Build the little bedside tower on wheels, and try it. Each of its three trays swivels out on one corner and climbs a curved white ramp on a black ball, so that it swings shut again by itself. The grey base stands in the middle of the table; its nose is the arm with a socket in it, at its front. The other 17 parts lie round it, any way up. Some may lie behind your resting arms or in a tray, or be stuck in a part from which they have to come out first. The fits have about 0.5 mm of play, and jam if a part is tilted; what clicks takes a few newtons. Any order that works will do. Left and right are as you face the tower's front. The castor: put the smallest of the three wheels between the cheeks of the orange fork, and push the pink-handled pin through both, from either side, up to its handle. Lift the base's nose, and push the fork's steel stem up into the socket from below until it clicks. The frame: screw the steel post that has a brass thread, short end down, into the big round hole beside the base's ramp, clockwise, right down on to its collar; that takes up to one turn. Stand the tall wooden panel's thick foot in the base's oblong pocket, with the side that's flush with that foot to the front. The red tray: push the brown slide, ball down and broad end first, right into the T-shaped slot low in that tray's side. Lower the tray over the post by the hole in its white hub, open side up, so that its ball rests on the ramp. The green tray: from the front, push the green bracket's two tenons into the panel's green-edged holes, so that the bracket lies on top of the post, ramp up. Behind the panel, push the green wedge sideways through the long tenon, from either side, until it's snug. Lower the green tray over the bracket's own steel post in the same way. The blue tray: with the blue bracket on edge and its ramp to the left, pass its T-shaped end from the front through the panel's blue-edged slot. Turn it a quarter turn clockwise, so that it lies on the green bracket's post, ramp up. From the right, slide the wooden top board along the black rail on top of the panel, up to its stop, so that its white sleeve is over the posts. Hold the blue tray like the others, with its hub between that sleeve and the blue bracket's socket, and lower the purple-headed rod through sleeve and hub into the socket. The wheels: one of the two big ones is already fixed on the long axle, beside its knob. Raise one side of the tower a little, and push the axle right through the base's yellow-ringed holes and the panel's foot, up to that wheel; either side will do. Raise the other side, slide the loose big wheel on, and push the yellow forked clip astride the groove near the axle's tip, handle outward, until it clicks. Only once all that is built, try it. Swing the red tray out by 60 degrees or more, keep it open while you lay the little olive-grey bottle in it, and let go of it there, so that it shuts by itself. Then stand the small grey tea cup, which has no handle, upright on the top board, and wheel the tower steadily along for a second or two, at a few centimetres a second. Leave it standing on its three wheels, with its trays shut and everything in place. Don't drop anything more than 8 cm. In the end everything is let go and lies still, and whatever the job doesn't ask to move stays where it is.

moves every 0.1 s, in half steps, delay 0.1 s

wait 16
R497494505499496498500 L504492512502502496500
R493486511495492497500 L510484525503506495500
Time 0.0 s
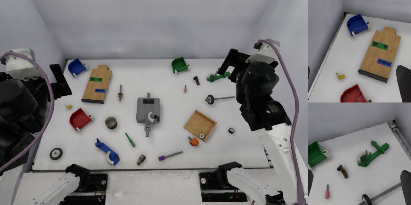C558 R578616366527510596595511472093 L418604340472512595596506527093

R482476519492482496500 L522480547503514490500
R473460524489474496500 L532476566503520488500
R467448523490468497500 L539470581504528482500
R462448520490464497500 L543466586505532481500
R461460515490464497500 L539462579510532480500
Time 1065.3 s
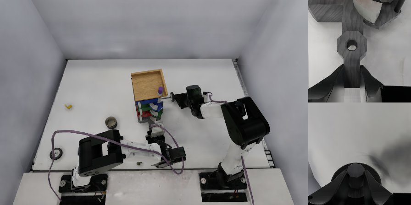C558 R533705390484564575512577437017 L500702335482534592598500519016

R497492505502496496490 L496514498493498498490
R494496502500498500490 L496514498493498498490
R497496500500502500490 L496514498493498498490
R498496497502504499490 L496514498493498498490
R498496497 L496514498493498498490
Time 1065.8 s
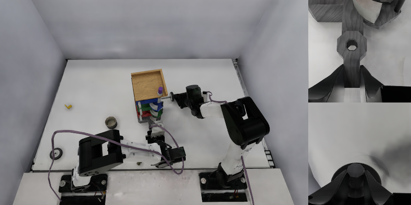C558 R533705390484564575513577438017 L500702335482534592598500519016

R499496498 L496514498493498498490
R503496500 L496514498493498498490
R504496499 L496514498493498498490
R504496499 L496514498493498498490
R503496500 L496514498493498498490
R503496500 L496514498493498498490
R504496499 L496514498493498498490
R503496500 L496514498493498498490
R503496500 L496514498493498498490
R504496499 L496514498493498498490
R503496500 L496514498493498498490
R503496500 L496514498493498498490
R495496497 L496514498493498498490
R488496494 L496514498493498498490
R484496492 L496514498493498498490
R482494494500504497490 L496514498493498498490
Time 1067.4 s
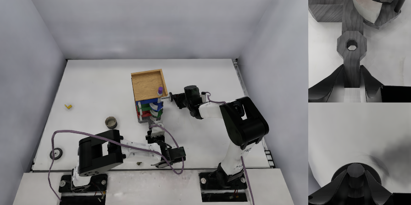C558 R531705390484563576513577438017 L500702335482534592598500519016

R485494497 L496514498493498498490
R482494496500500497490 L496514498493498498490
R478494497 L496514498493498498490
R473494498 L496514498493498498490
R470494498500496500490 L496514498493498498490
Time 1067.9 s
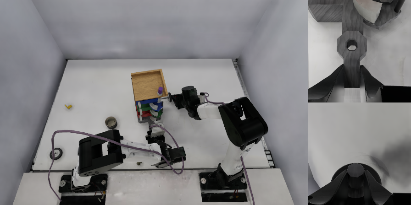C558 R530705389486563576513577438017 L500702335482534592598500519016

R466496496 L496514498493498498490
R471498495500498503490 L496514498493498498490
R475498494 L496514498493498498490
R469496494 L496514498493498498490
R465496492498500501490 L496514498493498498490
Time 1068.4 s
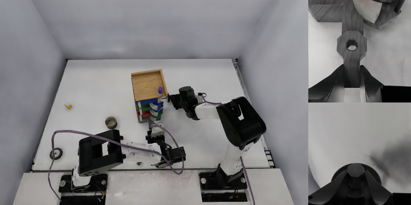C558 R527705389486563576512577438017 L500702335482534592598500519016

R463494491 L496514498493498498490
R465492492500498500490 L496514498493498498490
R475494494 L496512498493498498490
R479494496 L496512498493498498490
R479494496 L496512498493498498490
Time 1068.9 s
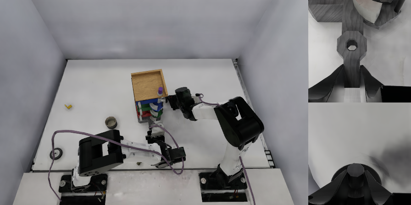C558 R524705388487563576512577438017 L500702335482533593598500519016

R479494496 L496512498493498498490
R482494496 L496512498493498498490
R486494498 L496512498493498498490
R489494499 L496512498493498498490
R492494499 L496512498493498498490
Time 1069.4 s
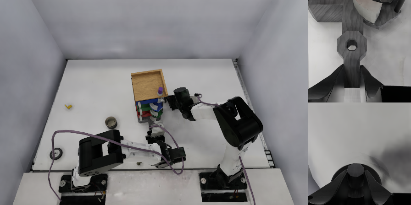C558 R522705388487563576512577438017 L500702335482533593598500519016

R493494498 L496512498493498498490
R493494498 L496512498493498498490
R493494498 L496512498493498498490
R493494498 L496512498493498498490
R494494499 L496512498493498498490
R494496499 L496512498493498498490
R494494499 L496512498493498498490
R494494499 L496512498493498498490
R494494499 L496512498493498498490
R494494499 L496512498493498498490
R493494498 L496512498493498498490
R492494496 L496512498493498498490
R488494497 L496512498493498498490
R485494494 L496512498493498498490
R482494496 L496512498493498498490
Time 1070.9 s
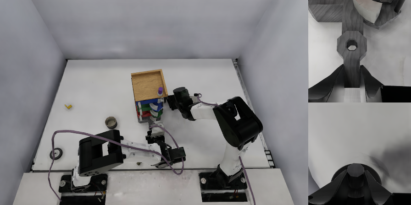C558 R522705388487564576513577437017 L500702335482533593598500519016

R479492496503496500490 L496512498493498498490
R476494496 L496512498493498498490
R473494495503494500490 L496512498493498498490
R471494495502494503490 L496512498493498498490
R471496495501494504490 L496512498493498498490
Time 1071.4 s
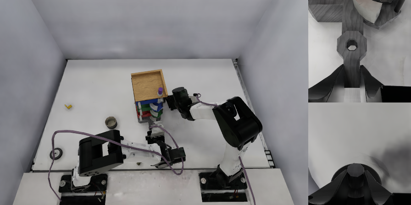C558 R521705388487564576513577438017 L500702335482533593598499519016

R471496495501496504490 L496512498493498498490
R472496494 L496512498493498498490
R473496495 L496512498493498498490
R475496494501500502490 L497512500493498498490
R475496494 L497512500493498498490
